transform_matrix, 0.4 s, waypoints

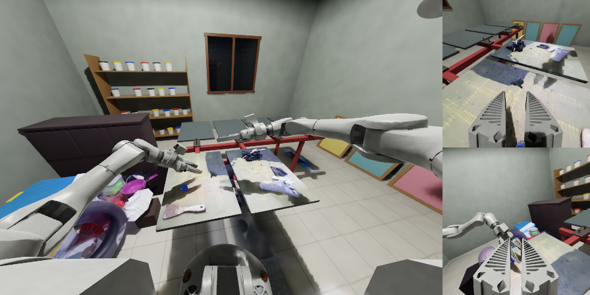R 484 35 291, 7 97 -25, 94 -14 -30, 28. L 475 174 92, 43 -61 -67, -82 -57 0, 56. Base. Camera -119 26 590, 86 0 -50, 0 -100 0
right matrix: 0.321 0.945 0.066 0.484 0.212 -0.140 0.967 0.035 0.923 -0.297 -0.246 0.291; gripper: 0.028
left matrix: 0.379 -0.821 0.426 0.475 -0.551 -0.571 -0.609 0.174 0.744 -0.004 -0.669 0.092; gripper: 0.056
base: 0.000 0.000 0.000

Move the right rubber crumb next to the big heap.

right matrix: 0.319 0.945 0.072 0.484 0.218 -0.147 0.965 0.035 0.922 -0.293 -0.253 0.291
left matrix: 0.386 -0.817 0.429 0.475 -0.547 -0.577 -0.607 0.174 0.743 0.000 -0.669 0.092; gripper: 0.058
base: 0.013 -0.014 0.000
